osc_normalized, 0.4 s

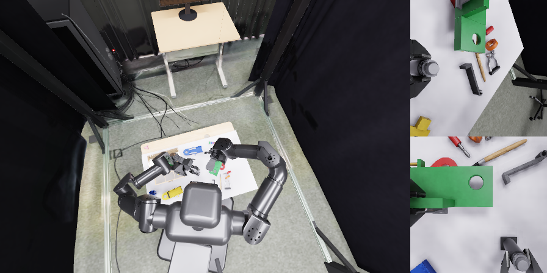R 377 -75 140, -1 0 -100, 34 94 -1, 12. L 280 50 100, -26 -74 -62, -94 34 0, 21. Camera 66 -6 1294, 38 2 -92, 8 -100 2

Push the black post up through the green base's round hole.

[0.000, 0.000, 0.000, 0.000, 0.000, 0.000, 1.00, 0.001, 0.001, -0.022, 0.000, 0.000, 0.000, 1.00]
